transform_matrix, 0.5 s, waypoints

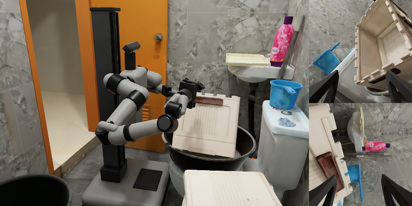R 395 -246 884, 31 95 0, 7 -2 100, 63. L 392 339 706, 26 -94 24, -60 -35 -72, 66. Base. Camera 447 -1255 1189, -21 92 -34, 98 22 0
right matrix: -0.950 0.066 0.306 0.395 0.306 -0.017 0.952 -0.246 0.068 0.998 -0.005 0.884; gripper: 0.063
left matrix: -0.758 -0.600 0.255 0.392 -0.041 -0.347 -0.937 0.339 0.650 -0.721 0.239 0.706; gripper: 0.066
base: 0.000 0.000 0.000

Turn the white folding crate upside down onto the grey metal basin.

right matrix: -0.960 0.041 0.276 0.411 0.277 0.015 0.961 -0.251 0.035 0.999 -0.026 0.881
left matrix: -0.813 -0.545 0.204 0.408 -0.043 -0.293 -0.955 0.325 0.581 -0.785 0.215 0.683; gripper: 0.062
